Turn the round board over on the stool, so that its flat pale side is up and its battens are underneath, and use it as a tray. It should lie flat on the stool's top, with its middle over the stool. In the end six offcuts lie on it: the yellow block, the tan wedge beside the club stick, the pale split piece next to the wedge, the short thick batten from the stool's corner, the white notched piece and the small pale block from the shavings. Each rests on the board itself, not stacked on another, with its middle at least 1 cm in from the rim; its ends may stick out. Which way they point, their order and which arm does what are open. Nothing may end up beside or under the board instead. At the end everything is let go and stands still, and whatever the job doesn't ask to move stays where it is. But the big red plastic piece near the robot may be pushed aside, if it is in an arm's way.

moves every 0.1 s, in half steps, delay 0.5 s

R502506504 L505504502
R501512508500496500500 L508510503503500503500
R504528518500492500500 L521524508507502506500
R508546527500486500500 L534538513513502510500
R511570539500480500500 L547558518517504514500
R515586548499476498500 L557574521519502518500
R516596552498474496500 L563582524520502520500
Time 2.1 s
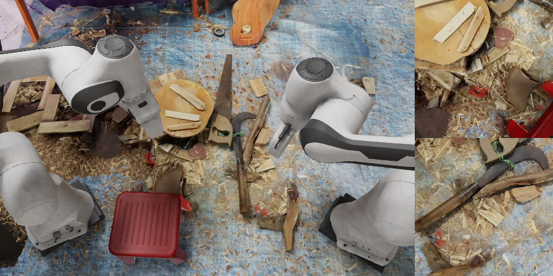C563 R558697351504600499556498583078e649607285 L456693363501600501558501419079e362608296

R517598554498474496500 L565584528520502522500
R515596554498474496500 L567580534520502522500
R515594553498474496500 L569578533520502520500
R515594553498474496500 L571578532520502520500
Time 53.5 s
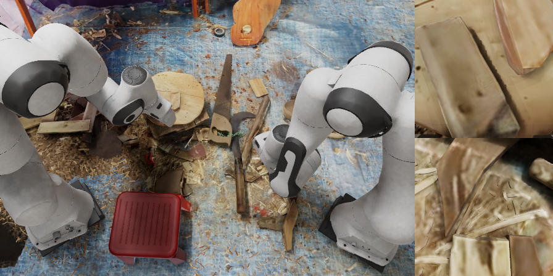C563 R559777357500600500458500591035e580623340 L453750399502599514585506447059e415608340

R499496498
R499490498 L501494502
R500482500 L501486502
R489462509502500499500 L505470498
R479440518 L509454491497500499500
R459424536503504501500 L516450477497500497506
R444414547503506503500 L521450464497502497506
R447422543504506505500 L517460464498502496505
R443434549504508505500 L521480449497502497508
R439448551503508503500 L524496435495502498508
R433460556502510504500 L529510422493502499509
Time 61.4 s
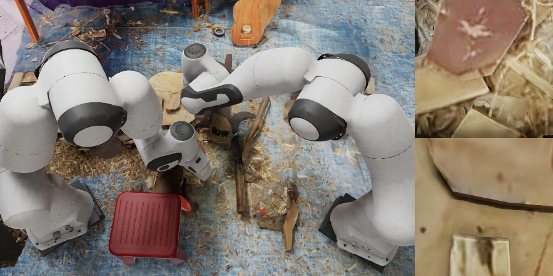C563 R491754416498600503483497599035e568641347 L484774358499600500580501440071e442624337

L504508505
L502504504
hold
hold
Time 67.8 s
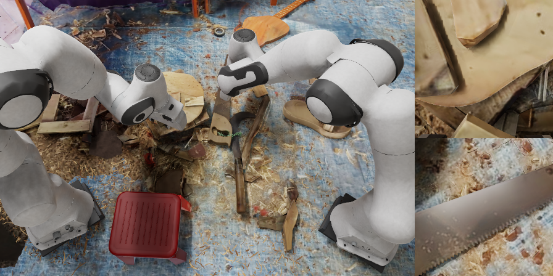C563 R534755434500600502557498582073e580633351 L460743391499600502591502459048e410605334

R569534537500552500500 L490514611499496507500
R545526528501538502500 L495524588497500508500
R535522524501534502500 L499532581497500508500
R527518521500530500500 L503534575496498506500
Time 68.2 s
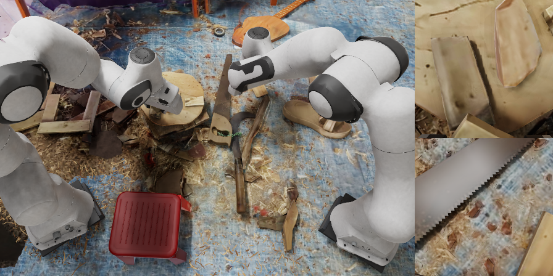C563 R546758438500600500575499567073e582634354 L457739403499600503593502464048e409606336

R524516520500530500500 L505534575495498504500
R514512518502522499500 L503528562495500504500
R509510516502518499500 L502528558493500505500
R505508515503516501500 L503526551495502504500
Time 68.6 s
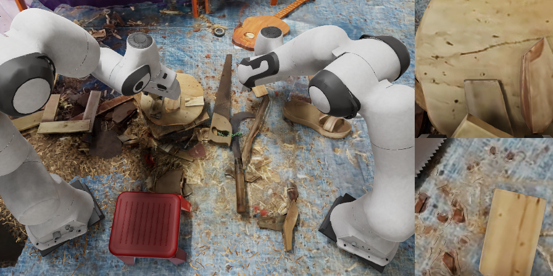C563 R556762442500600500586500551073e583635357 L455738414498600505595503468048e411607340

R502508514503514501500 L504526549495502504500
R502508514503514501500 L503526547495502502500
R501508513500512500500 L502526545495502502500
R501508513500512500500 L501524541495502502500
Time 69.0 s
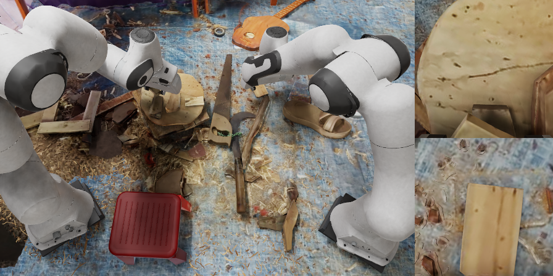C563 R560763444501600499590500544073e584636358 L455740420497600505596504471048e414610344

R499506512500510500500 L503524540495502502500
R496506511500510500500 L503524540495502502500
R494506511500510500500 L504524538495504502500
R494506511500510500500 L504522533495504502500
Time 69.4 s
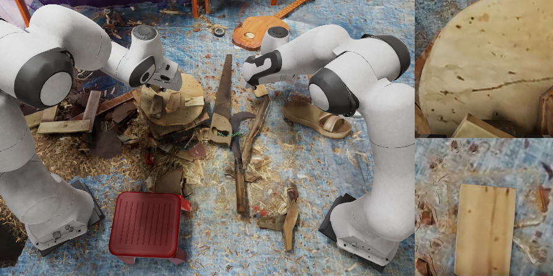C563 R561764444500600499591500542073e584636358 L455740423497600505596504472048e416611346

R494504511502508499500 L503522527495504502500
R494504511 L504520524495504502500
R492502508 L503520523495504502500
R493502503 L503518523495504502500
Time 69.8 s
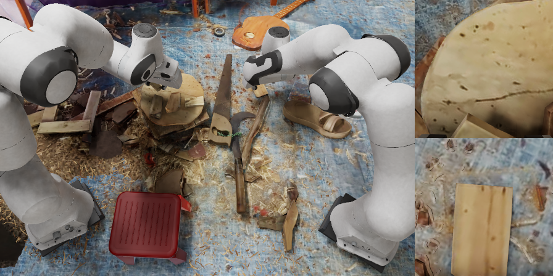C563 R561764444500600499592500540073e584636359 L455741426497600505596505474048e417612347

L503518523496504502500
L505514517
R504498498 L504508509
R504498500 L503500503
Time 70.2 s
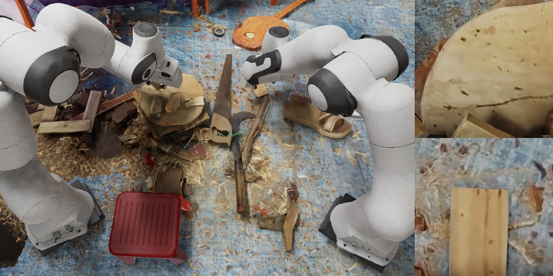C563 R561764445500600500593500537073e584637359 L455742427496600504596505473048e418613348

R504498498 L501494497
L500492496
L498492495
L498492495
